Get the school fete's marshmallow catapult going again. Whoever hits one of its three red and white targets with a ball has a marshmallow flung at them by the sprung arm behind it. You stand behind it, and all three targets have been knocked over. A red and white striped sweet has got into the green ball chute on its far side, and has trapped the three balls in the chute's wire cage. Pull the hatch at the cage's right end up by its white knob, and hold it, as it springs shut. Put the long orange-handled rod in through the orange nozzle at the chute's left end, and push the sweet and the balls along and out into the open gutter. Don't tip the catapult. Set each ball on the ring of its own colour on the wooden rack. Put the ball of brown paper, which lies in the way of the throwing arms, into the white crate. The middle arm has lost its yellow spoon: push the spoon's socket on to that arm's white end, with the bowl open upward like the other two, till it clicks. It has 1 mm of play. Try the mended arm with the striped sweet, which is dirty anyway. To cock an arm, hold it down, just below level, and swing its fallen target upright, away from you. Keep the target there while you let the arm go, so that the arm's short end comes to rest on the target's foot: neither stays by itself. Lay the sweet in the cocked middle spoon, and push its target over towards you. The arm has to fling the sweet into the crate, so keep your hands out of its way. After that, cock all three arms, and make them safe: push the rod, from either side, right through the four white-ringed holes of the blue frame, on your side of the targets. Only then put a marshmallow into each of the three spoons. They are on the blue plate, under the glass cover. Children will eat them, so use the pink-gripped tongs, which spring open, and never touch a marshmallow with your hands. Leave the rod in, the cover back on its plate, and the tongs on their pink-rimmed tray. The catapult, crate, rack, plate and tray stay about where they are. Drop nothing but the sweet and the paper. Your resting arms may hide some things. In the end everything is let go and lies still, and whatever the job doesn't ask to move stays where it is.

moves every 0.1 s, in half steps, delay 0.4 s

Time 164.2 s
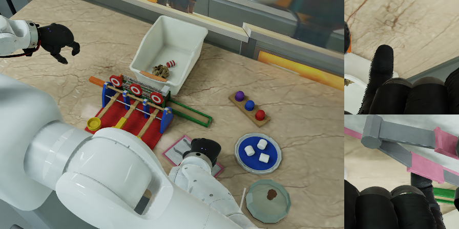C555 R519736369471591529428500431036e538648270 L414707450526596486548499587033e320633387

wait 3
R529496504495496494500
R558490509488492486500
R580484516488492481500
R580480518488492481500
R580478516488492481500
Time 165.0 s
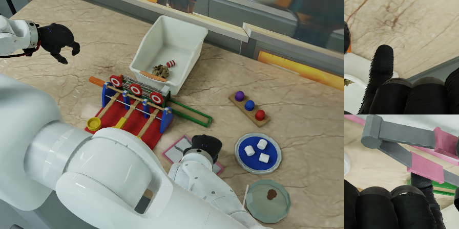C555 R520733369472592528428499430036e539644270 L414707450526596486548499587033e320633387

R580476516489494483500
R579476515489494483500
R579476515488494481500
R577476515488494481500
R577478515491494482500
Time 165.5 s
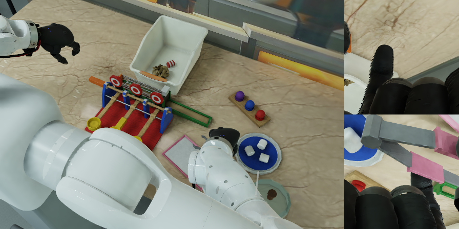C555 R536730371483597515434500425036e542639272 L414707450526596486548499587033e320633387

R577480515491494482500
R576482514489494483500
R576484514489494483500
R577488515491494482500
R570492515492496484500
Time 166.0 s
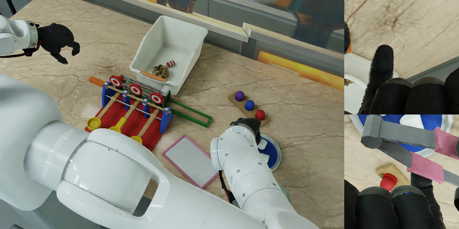C555 R555725374498600503439501421036e543638274 L414707450526596486548499587033e320633387

R545494509495498489500
R536498509494498492500
R535504507494496492500
R533506508496498493500
R527506505496498493500
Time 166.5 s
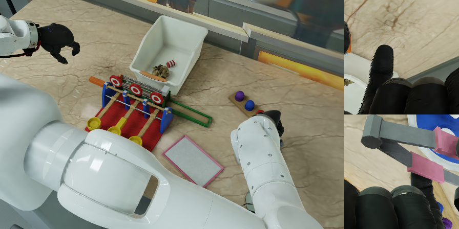C555 R572723376513599494444502417036e544640277 L414707450526596486548499587033e320633387

R521506505497498495500
R518504505496500497500
R515504504496500497500
R515502504497498495500
R514504502
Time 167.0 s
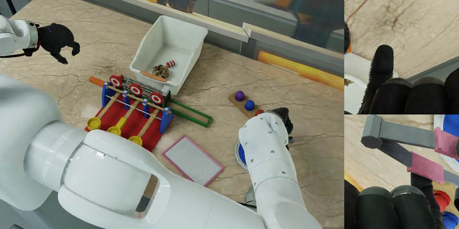C555 R580723378520597490446502416036e544643280 L414707450526596486548499587033e320633387

R513506503498498496500
R508504503
hold
hold
hold
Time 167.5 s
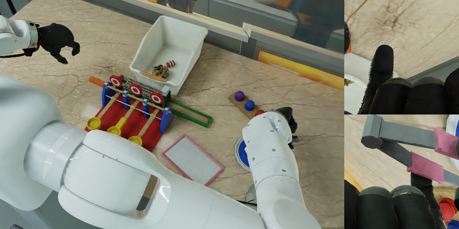C555 R584724378523596488447502415036e544644282 L414707450526596486548499587033e320633387

R498516501
R496532502
R496540500
R497538499
R499528498
R499520498
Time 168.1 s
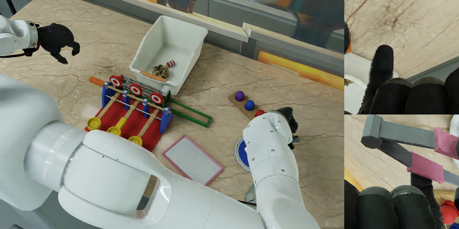C555 R585725379524596488448503415036e543645283 L414707450526596486548499587033e320633387

R498512501498500501494
R495508503498500501494
R493504504500500500492
R493504504500502500494
R495504503500500500490
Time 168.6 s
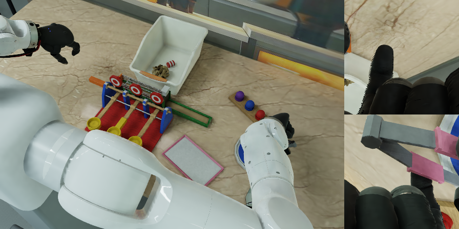C555 R584732379524596488448502415034e542649285 L414707450526596486548499587033e320633387

R496502502500500500491
R498502501500500500492
R498502501500500500492
hold
R499492498
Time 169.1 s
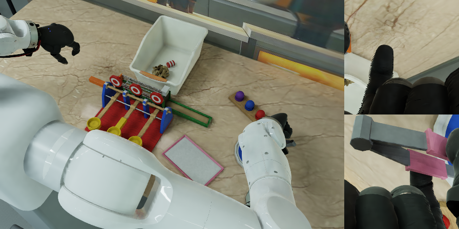C555 R583733380524596487447502415025e542650285 L414707450526596486548499587033e320633387

R499484498
R502464499
R503446501
R504434504
R504434503
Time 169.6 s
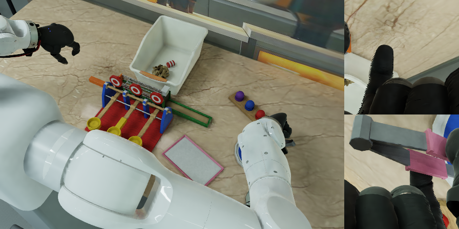C555 R583733380524596487447502415025e542649285 L414707450526596486548499587033e320633387

R504458503
R504482503
hold
hold
R470494506500486500490
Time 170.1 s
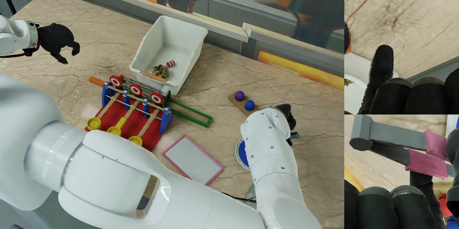C555 R583721379524596487447502415025e544644282 L414707450526596486548499587033e320633387

R442492513500474500490
R443498511500476500490
R443500506498476501490
R435498508498470501490
R442496509500474500490
R442498509500476500490
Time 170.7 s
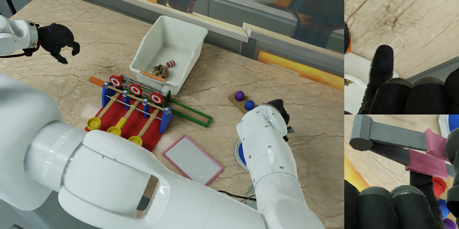C555 R576719382525596490457502410025e544642281 L414707450526596486548499587033e320633387

R434496510500472500490
R440498510500474500490
R442498509500474500490
R434496510498472501490
R442496509498476501490
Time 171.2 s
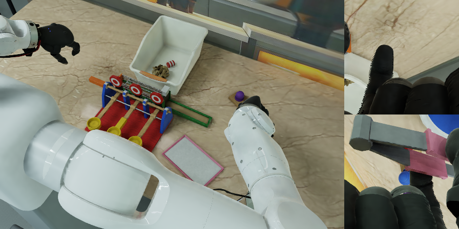C555 R561717384527596496479502402025e544639279 L414707450526596486548499587033e320633387

R442494513501476502490
R432496516503470501490
R439496512503474501490
R439496512500476500490
R433494513500472500490
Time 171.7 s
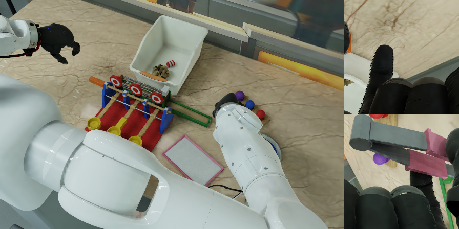C555 R547716387527596502502501400024e544639279 L414707450526596486548499587033e320633387

R436494514501474502490
R440496514501476502490
R432494516501472502490
R437494513501474502490
R438494515501474502490
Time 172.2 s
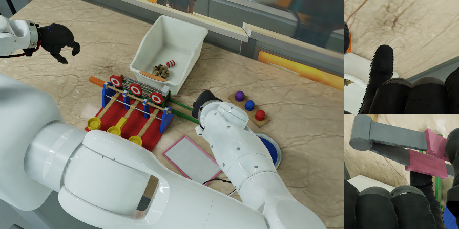C555 R531715390526596509526502403024e544641280 L414707450526596486548499587033e320633387

R432494516500472500490
R438494515501476502490
R436494514501474502490
R431494514500470500490
R438494515501476502490
